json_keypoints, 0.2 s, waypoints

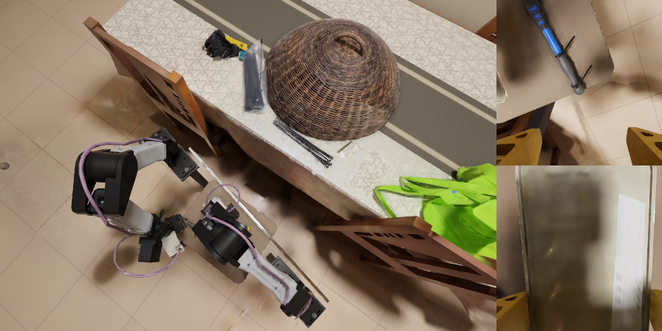R -29 39 -237, 0 26 -97, 100 -7 -2, 77. L -191 116 -110, -1 -7 -100, -98 18 0, 59. Camera 35 -62 809, 17 18 -97, 74 -68 0
{"right": {"points": [-28.3, 8.5, -120.8, -77.0, 42.6, -235.8, 20.0, 36.0, -237.8]}, "left": {"points": [-189.0, 124.9, 10.1, -229.7, 123.7, -109.5, -151.7, 109.0, -109.6]}}

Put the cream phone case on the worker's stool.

{"right": {"points": [-32.4, 16.6, -138.8, -74.0, 53.4, -253.8, 12.8, 48.2, -253.9]}, "left": {"points": [-189.0, 124.9, 10.1, -229.9, 123.7, -109.5, -151.5, 108.9, -109.6]}}
